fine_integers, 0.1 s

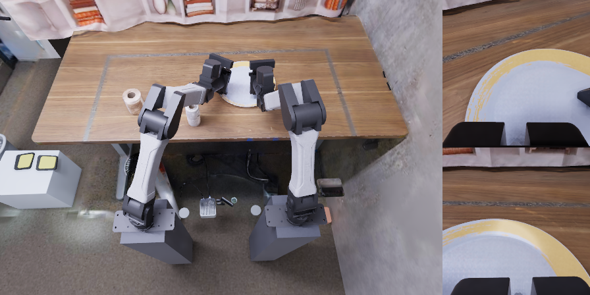R 565 -169 12, 93 6 -38, 6 -100 0, 0. L 558 -42 13, 75 -47 -47, -53 -85 2, 0. Camera -200 0 852, 48 -1 -88, -3 -100 0
56536,-16902,1217,-25779,-864,-17372,0,55846,-4240,1313,23761,-6600,14178,0

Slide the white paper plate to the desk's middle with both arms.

55344,-12901,-2120,-26452,-2038,-15385,0,55564,1109,-1612,25443,-5905,13077,0
